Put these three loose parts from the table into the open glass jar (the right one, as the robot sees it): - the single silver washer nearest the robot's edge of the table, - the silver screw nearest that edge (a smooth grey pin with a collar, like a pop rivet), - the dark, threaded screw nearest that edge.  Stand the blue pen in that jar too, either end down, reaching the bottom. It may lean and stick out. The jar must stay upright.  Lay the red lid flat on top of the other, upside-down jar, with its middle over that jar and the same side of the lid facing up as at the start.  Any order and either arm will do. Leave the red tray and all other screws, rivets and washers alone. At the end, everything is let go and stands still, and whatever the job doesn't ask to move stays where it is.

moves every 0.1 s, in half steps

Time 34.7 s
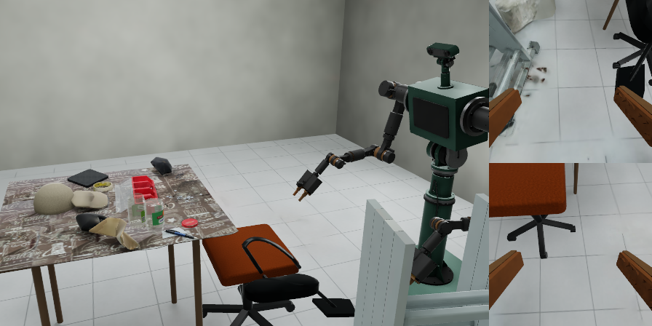C520 R571753822437575480473503596072e689701866 L649757629436573478469501595072e771703664 E500525

L502484501501498498500 B500500497
R503500491 L501462492501494496500
R503498491 L502432494504490493500
R501500496 L506410494505486491500
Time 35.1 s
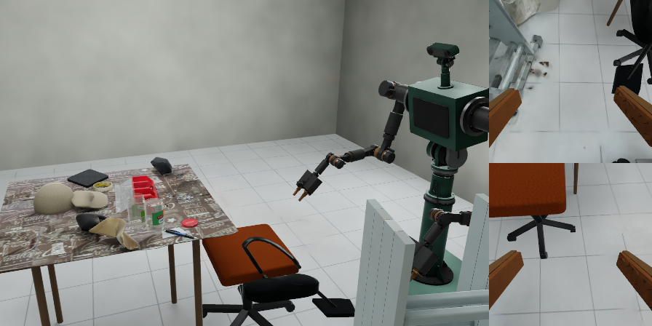C520 R571753822437575480473503596072e689701866 L652748629442578477463501593072e767703665 E500525

R500500494 L506388494508482490500
R502500494 L506372496510480489500
L502366494510480489500
L502364494508478488500
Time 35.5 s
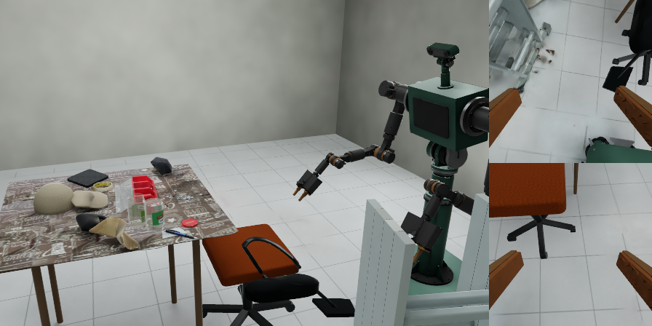C520 R571753822437575480473503596072e689701866 L655723629456587476449499586072e749702666 E500525

L499362496508478488500
L501366496510480489500
L499372496507482492500
L501380496508482490500
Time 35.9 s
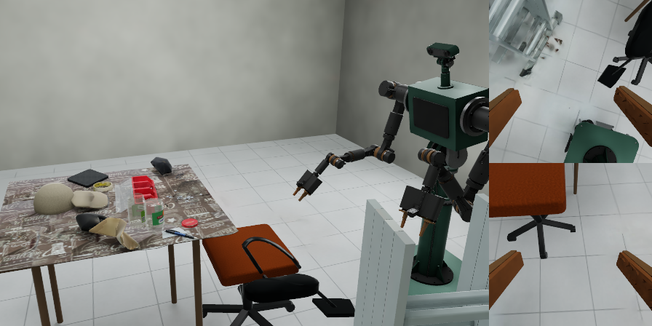C520 R571753822437575480473503596072e689701866 L658697630471593476437500578072e722693665 E500525

L499406496506486494500
L497428495503490497500
L498462493503494499500
L496486492
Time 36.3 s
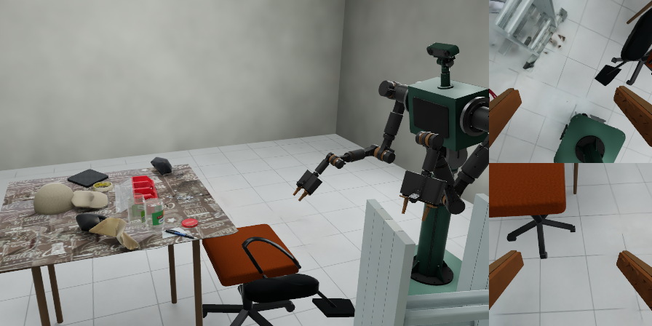C520 R571753823437575480473503596072e689701866 L657685630475594477432500574072e708685663 E500525

L499496496
L499498496
L497498495
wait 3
B505498496
B509496492
B514494489
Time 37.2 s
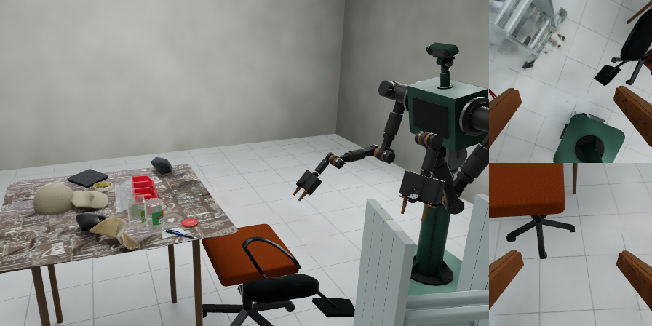C520 R571753824437575481474503596072e689701866 L656685630475594478432500574072e706685663 E500525

B517492487
B518491487
B518491486
B518491486
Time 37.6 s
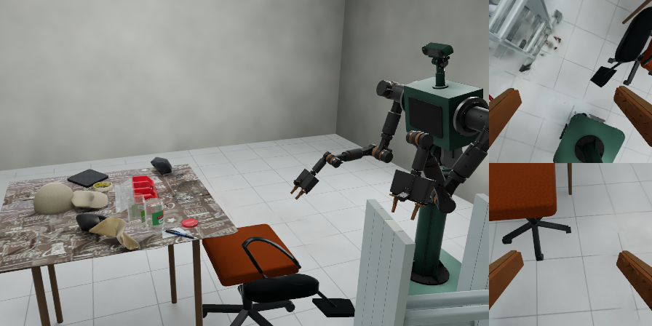C520 R568753829437575482476503597072e686701868 L647685633474594478434500575072e699685664 E500525

B518492486
B518492486
B518492486
B518492486
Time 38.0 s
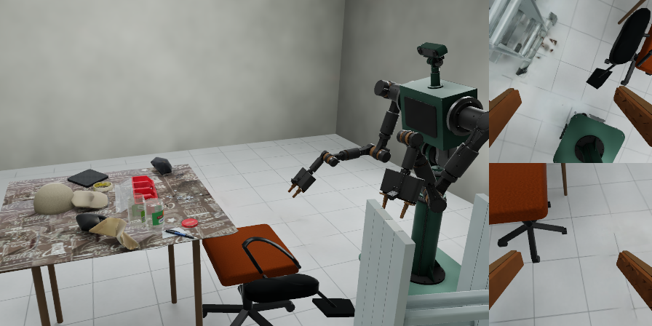C520 R564753834436575484479503598072e684701870 L639685636474594479437500577072e691685666 E500525

B518491486
B518491486
B518491486
B518492486
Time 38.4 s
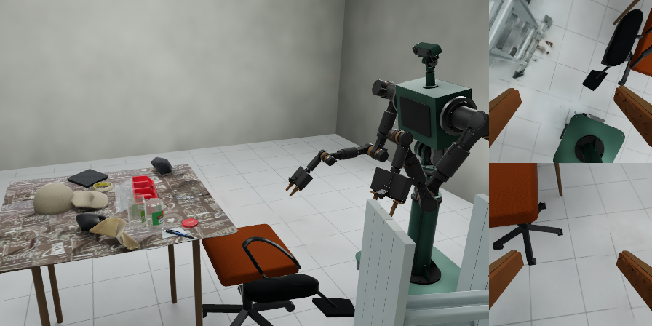C520 R561753840436575486482503598072e682701872 L630685640473594480439500579072e683685668 E500525

B517492486
B517492486
B517492486
B518492486
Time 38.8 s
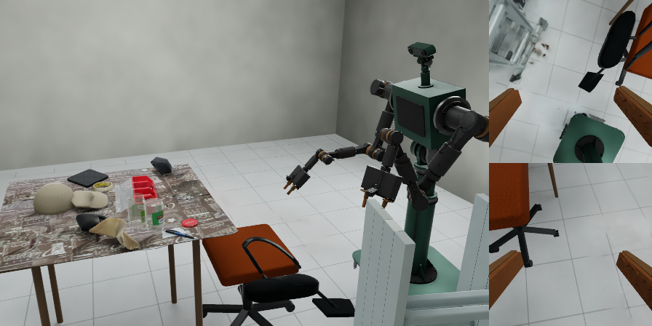C520 R558753845435575488485503599072e680701874 L621685643473594481441499581072e676685670 E500525

B518492486
B518491486
B518491486
B518491486
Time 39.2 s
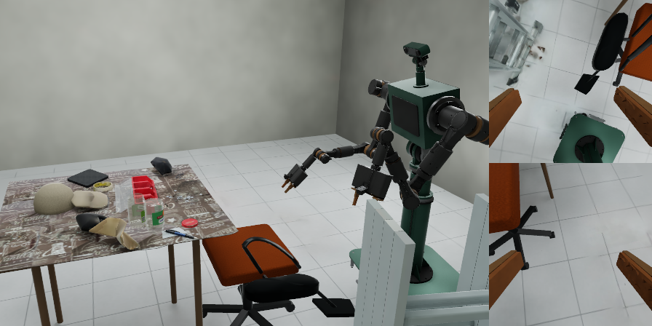C520 R556753851435575490487503599072e678701877 L613685647472594481443499582072e668685673 E500525

B518492486
B518492486
B518492486
B518492486
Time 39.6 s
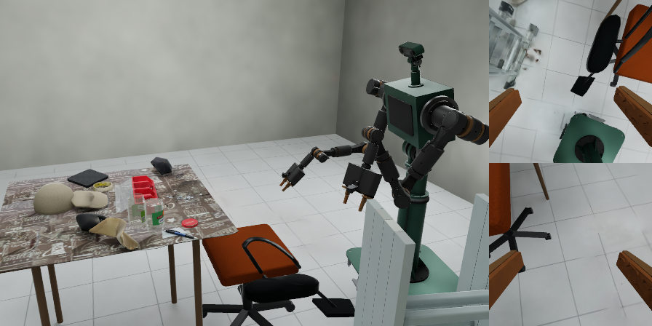C520 R553753856435575491490503599072e676701879 L605685651472594482446499584072e660685675 E500525

B518492486
B518492486
B518492486
B518492486
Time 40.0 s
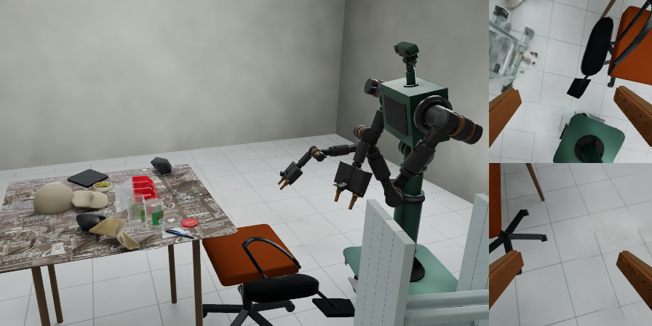C520 R551753862435575493493503600072e674701881 L597685656471594483448499585072e653685678 E500525

B518491486
B518491485
B518491486
B518492486
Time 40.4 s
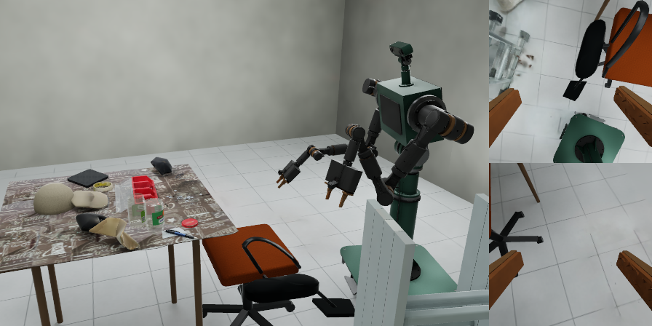C520 R548753868434575495496503600072e672701884 L588685660471594484450499587072e645685681 E500525

B518492486
B518492486
B518492486
B518492486
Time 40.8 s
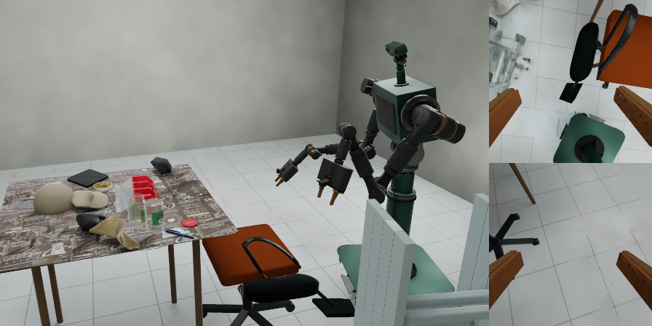C520 R546753874434575497498503600072e671701886 L581685665470594485453499588072e638685685 E500525

B518492485
B518492486
B518492486
B518492486
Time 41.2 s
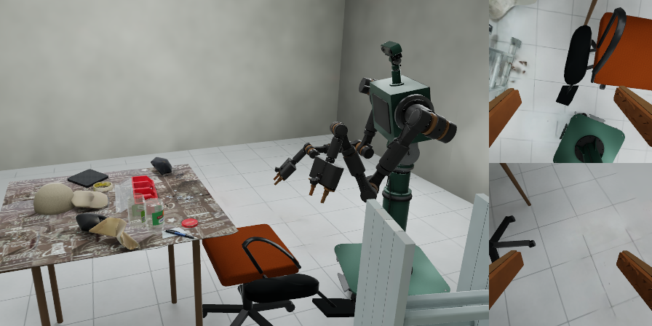C520 R544753880434575499501503600072e669701888 L573685670470594485455499589072e631685688 E500525

B518492486
B518492486
B518492485
B518492485
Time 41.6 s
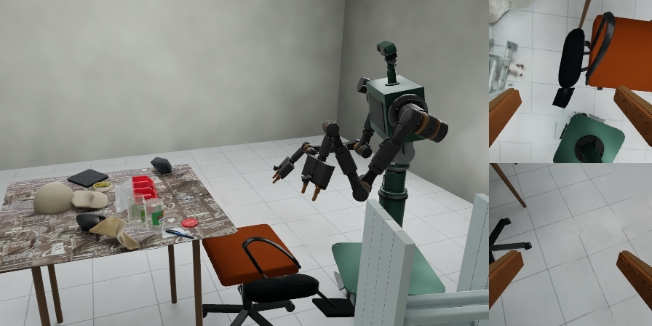C520 R542753886434575501504503600072e667701891 L565685675469594486458499591072e623685692 E500525

B518492485
B518492486
B518492486
B518492486
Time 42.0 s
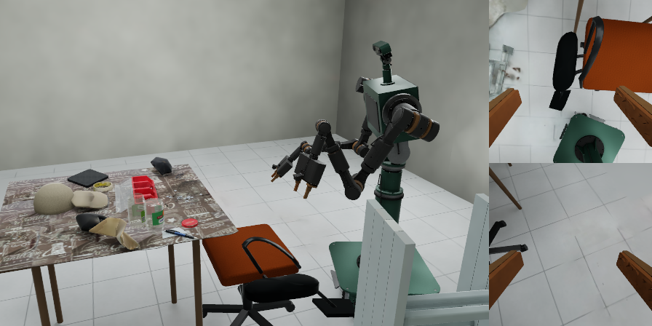C520 R541753892434575502507503600072e666701893 L558685681469594487460499592072e616685695 E500525

B518492486
B518492486
B518492486
B518492486
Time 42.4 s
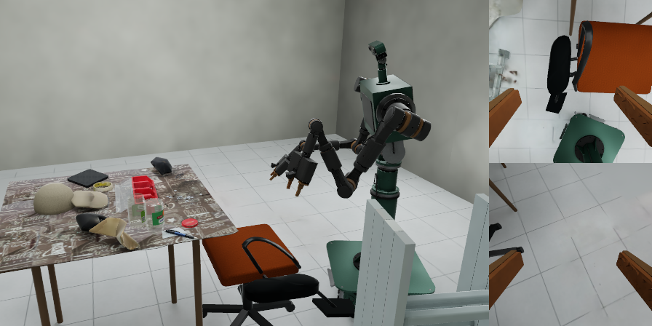C520 R539753897434575504509503600072e665701896 L551685686469594488463499593072e610685699 E500525

B518492486
B518492486
B518492486
B518492486
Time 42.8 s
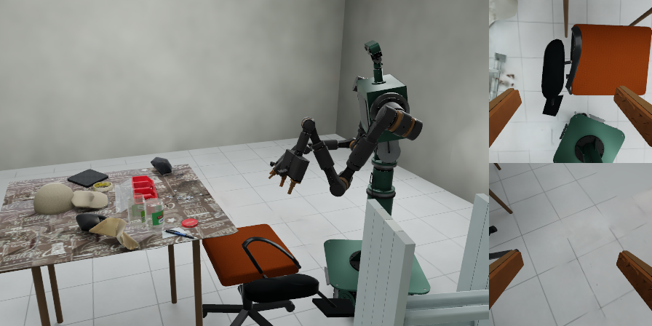C520 R538753904435575506512503599072e663701898 L543685692468594489465499594072e603685704 E500525

B518492486
B518492486
B518492486
B518492486
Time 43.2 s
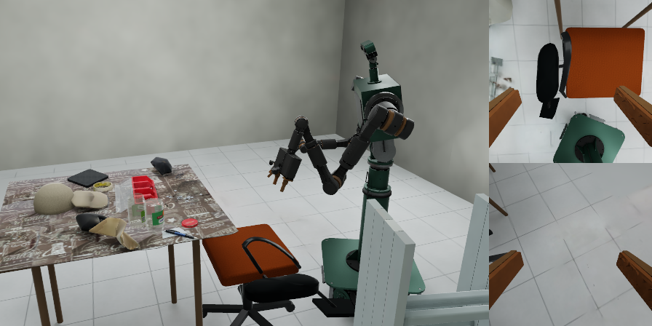C520 R537753910435575508515503599072e662701901 L536685698468594490468499595072e596685708 E500525

B518492486
B518492486
B518492486
B518492486
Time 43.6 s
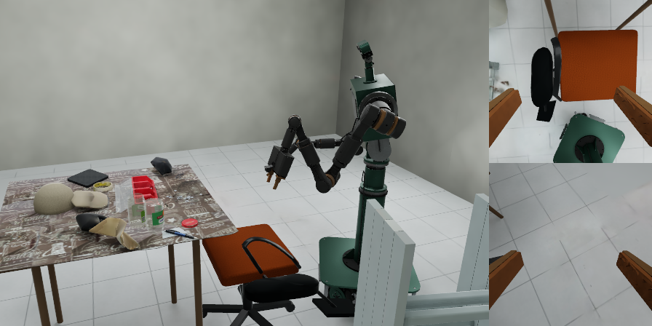C520 R536753915435575509517503598072e661701903 L530685704468594491470499596072e590685712 E500525

B518492486
B518492486
B518492485
B518492486
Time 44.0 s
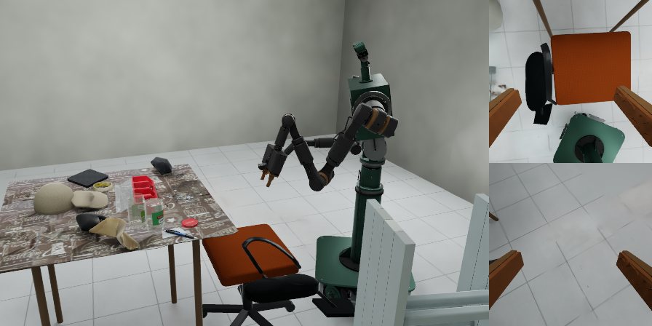C520 R535753922435575512521503598072e659701907 L523685711467594492473499596072e583685717 E500525

B518492486
B518492486
B518492486
B518492486
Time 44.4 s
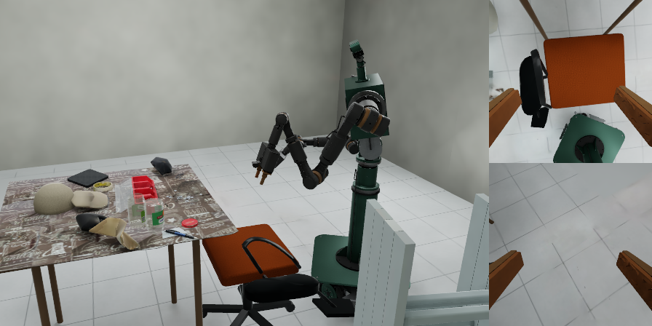C520 R535753928436575513523503597072e658701909 L516685718467594492476499597072e577685722 E500525

B518492486
B518492486
B518492485
B518492486
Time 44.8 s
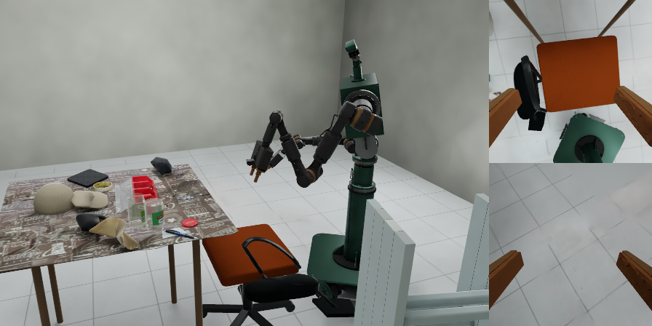C520 R534753935436575515526503597072e657701912 L510685725467594493479499598072e570685727 E500525

B518492485
B518493486
B518493486
B518493486
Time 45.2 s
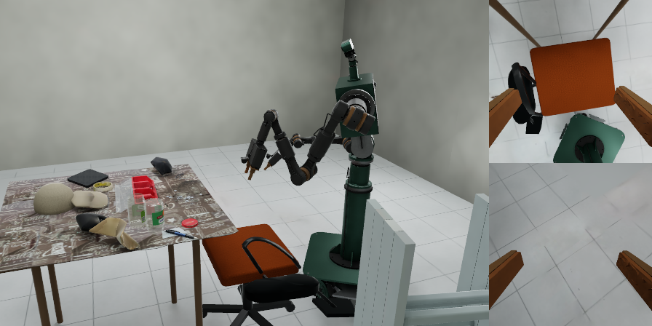C520 R534753941436575517529503596072e656701915 L504685731467594494482499598072e564685733 E500525

B518492486
B518492485
B518492485
B518492485
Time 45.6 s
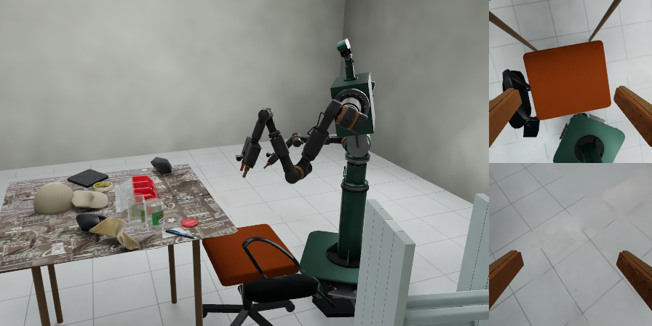C520 R534753947437575519531503595072e656701918 L498685739467594495484499599072e558685738 E500525

B518492486
B518492486
B518492486
B518493486
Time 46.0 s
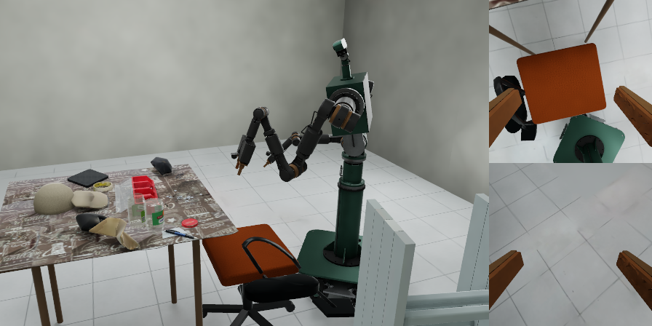C520 R534753953438575520534503594072e655701920 L492685746467594496487499599072e553685744 E500525

B518493486
B518493486
B518492486
B518492486
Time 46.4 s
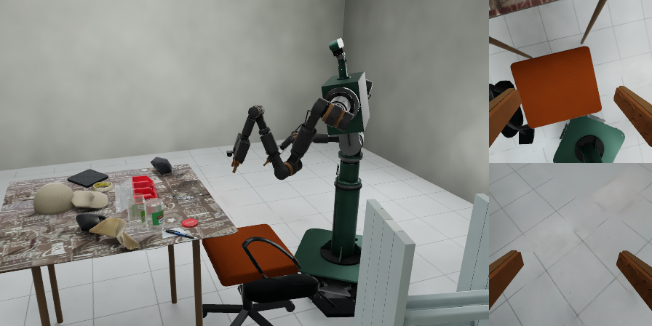C520 R534753959438575522537503593072e654701923 L487685753467594497490499599072e547685749 E500525

B518492486
B518496487
B518500489
B518504490
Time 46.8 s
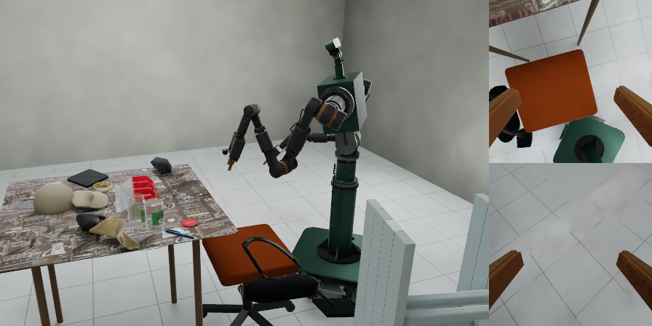C520 R534753964439575524539503592072e653701925 L481685760466594498492499600072e542685754 E500525

B518506491
B518507491
B518507491
B518507491
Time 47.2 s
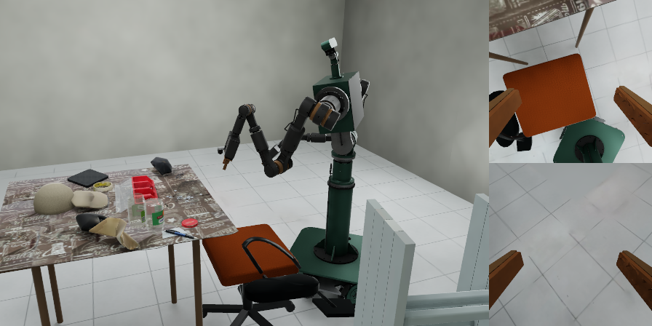C520 R532753966439575525541503591072e650701925 L475685762466594499494499600072e536685756 E500525

B518507491
B518507491
B518507491
B519507491
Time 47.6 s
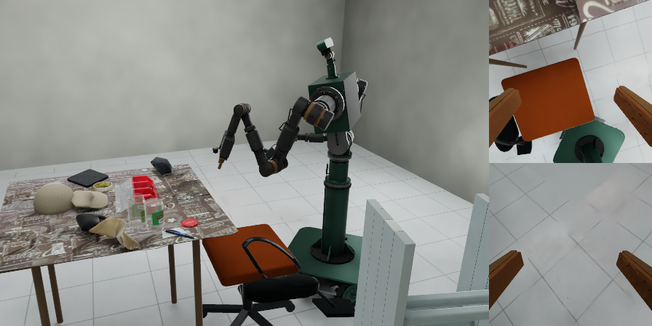C520 R530753968440575526542503591072e647701924 L470685765466594499496499600072e530685757 E500525

B519507491
B519507491
B519507491
B518507491
